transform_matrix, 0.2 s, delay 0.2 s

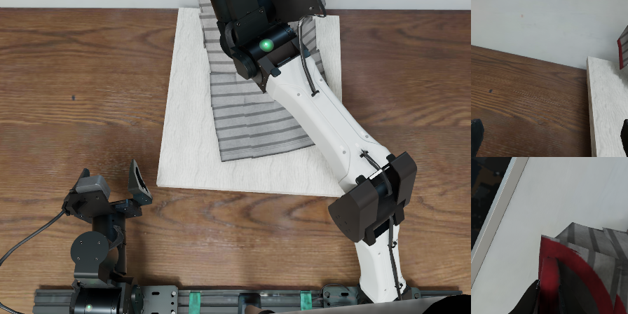R 538 -41 353, 88 -38 -28, -43 -39 -81, 12. L 240 270 191, 99 12 -10, 14 -98 17, 92. Camera 23 38 904, 33 -1 -95, 0 -100 1
right matrix: -0.202 -0.429 0.880 0.538 -0.835 -0.394 -0.384 -0.041 0.512 -0.812 -0.279 0.353; gripper: 0.012
left matrix: 0.075 0.137 0.988 0.240 0.179 -0.976 0.122 0.270 0.981 0.168 -0.098 0.191; gripper: 0.092

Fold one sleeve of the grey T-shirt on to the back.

right matrix: -0.178 -0.468 0.866 0.580 -0.839 -0.388 -0.382 -0.037 0.515 -0.794 -0.323 0.287; gripper: 0.000
left matrix: 0.074 0.137 0.988 0.240 0.179 -0.976 0.122 0.270 0.981 0.168 -0.097 0.191
